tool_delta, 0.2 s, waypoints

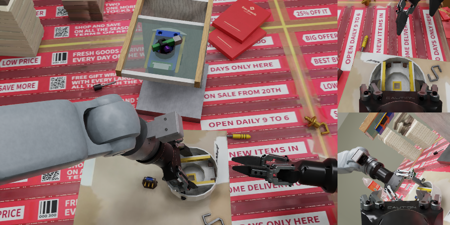R 136 697 295, -98 7 17, 15 79 59, 77. L 56 785 313, 52 85 6, 10 1 -100, 72. Camera 840, 0 86 51, 100 0 0

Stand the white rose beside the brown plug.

R500500500500500500499 L493499508500500500485
